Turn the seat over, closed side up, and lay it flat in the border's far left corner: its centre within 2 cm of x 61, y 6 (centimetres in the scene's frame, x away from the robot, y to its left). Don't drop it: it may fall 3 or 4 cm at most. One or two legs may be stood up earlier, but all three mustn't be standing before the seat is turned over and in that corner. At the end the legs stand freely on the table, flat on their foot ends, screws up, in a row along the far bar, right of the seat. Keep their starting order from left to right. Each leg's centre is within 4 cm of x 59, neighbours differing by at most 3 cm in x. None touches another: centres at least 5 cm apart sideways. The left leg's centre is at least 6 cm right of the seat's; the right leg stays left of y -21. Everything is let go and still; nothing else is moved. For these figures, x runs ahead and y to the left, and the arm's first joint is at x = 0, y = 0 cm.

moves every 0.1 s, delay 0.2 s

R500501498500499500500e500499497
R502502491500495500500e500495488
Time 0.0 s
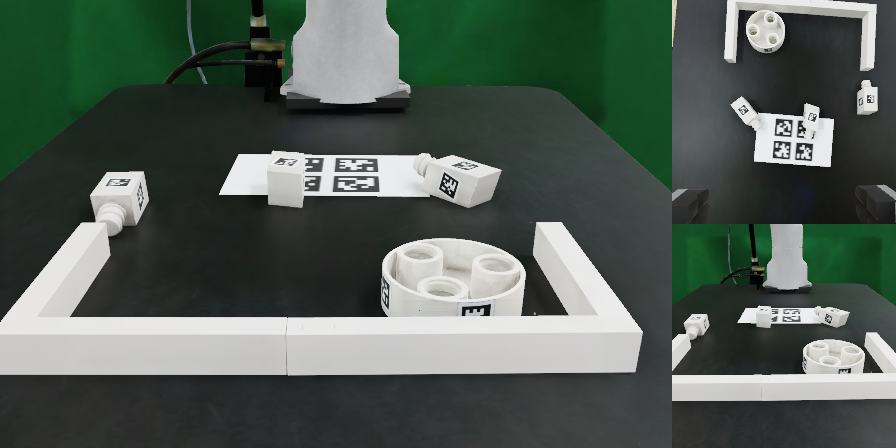C523 R506490428499600499400498494079e501407544

R504506480500491500500e500490475
R506510469501487500500e501485459
R508515461501483500500e502484448
R509519456501480500500e503486441
R511526452500478500500e504490435
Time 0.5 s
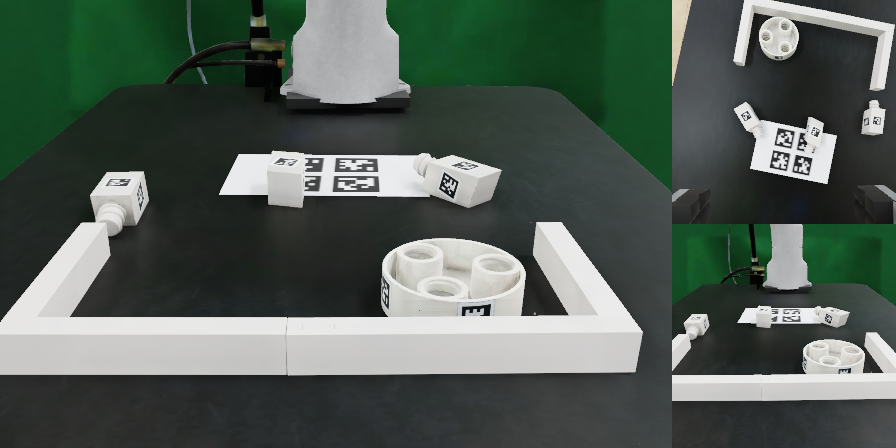C523 R507493420499600499402498478078e501404533

R513534450501476500500e505495429
R514541449501475500500e506501425
R515547450501475500500e508508425
R514551453500475500500e509515428
R514555459500476499500e509521432
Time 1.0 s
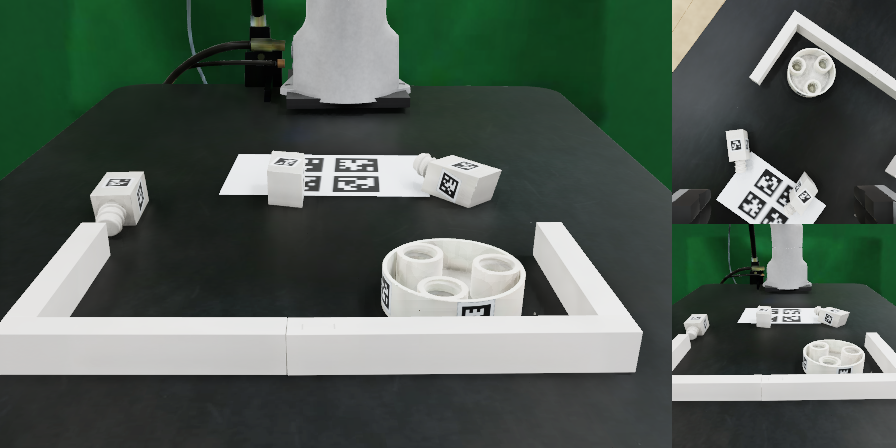C523 R514510396499600500421499439078e504402500

R514556465500477499500e509525438
R513554470500479499500e509528445
R512549476500482500500e508528454
R510541483500486500500e507525464
R507531489500490500500e505519475
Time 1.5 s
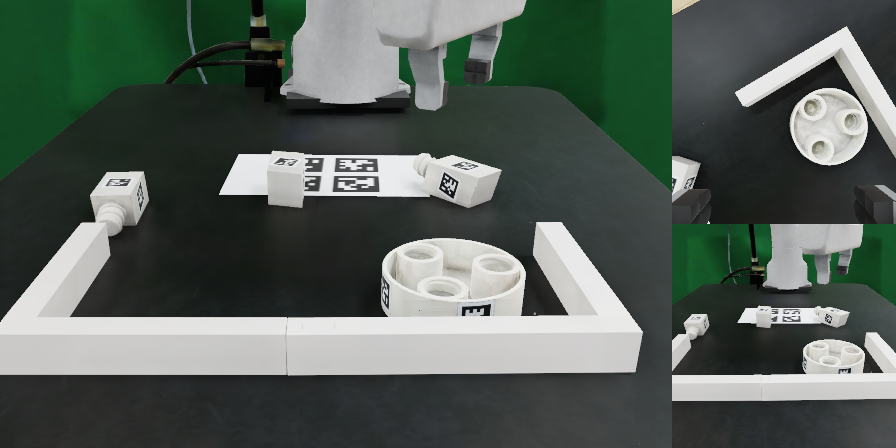C523 R520538378500600500453500412078e508412469

R503518493500494500500e503511486
R501506497e501504495
hold
hold
hold
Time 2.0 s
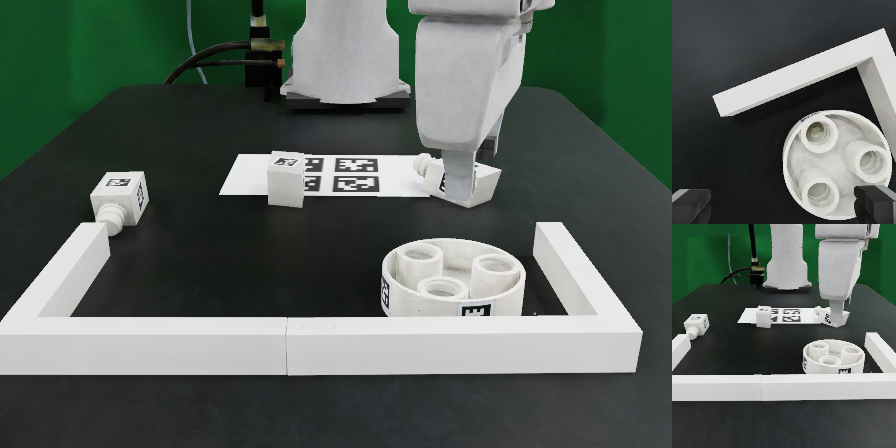C523 R523549373500600500464500407078e509420458

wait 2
R500504500500500500494
R500508499500500500494
R500512499500500500487
R500514498500500500487
R500513498500500500487
